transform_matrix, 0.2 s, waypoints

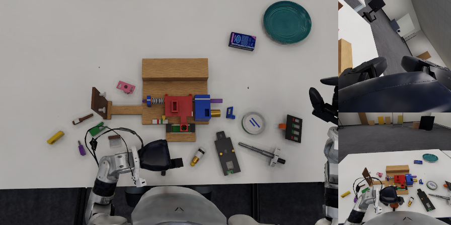R 317 -274 362, 57 82 -4, 46 -28 84, 21, tips -19 66 119, -19 101 118, -53 46 56. L 156 40 49, -14 -17 -98, 0 -98 18, 65, tips 13 46 125, 17 127 124, 51 52 62. Camera 147 23 832, 22 1 -98, 3 -100 0
right matrix: -0.674 0.463 0.575 0.317 0.501 -0.284 0.817 -0.274 0.542 0.839 -0.041 0.362; gripper: 0.021; thumb: -0.019 0.066 0.119; index: -0.019 0.101 0.118; middle: -0.053 0.046 0.056
left matrix: 0.991 0.002 -0.136 0.156 -0.022 -0.984 -0.174 0.040 -0.134 0.176 -0.975 0.049; gripper: 0.065; thumb: 0.013 0.046 0.125; index: 0.017 0.127 0.124; middle: 0.051 0.052 0.062

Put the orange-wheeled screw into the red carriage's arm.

right matrix: -0.673 0.465 0.575 0.317 0.503 -0.283 0.817 -0.274 0.542 0.839 -0.043 0.362; gripper: 0.028
left matrix: 0.990 0.005 -0.138 0.156 -0.020 -0.984 -0.177 0.040 -0.136 0.178 -0.975 0.044; gripper: 0.071; thumb: 0.013 0.047 0.125; index: 0.017 0.126 0.124
